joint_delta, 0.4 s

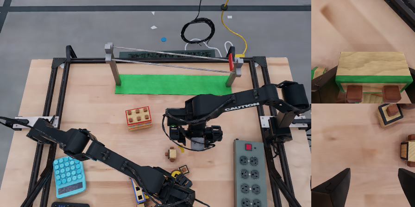R joints 1 105 78 -63 -15 -87, -49 -123 90, -25 1 -97, 3 100 0, 55. L joints -25 144 127 -51 6 16, -264 -52 45, -26 -29 -92, -74 68 -1, 63. Camera -304 2 1023, 41 1 -91, 0 -100 -1

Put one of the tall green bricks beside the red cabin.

R500500500500500500501 L501493525466498502459
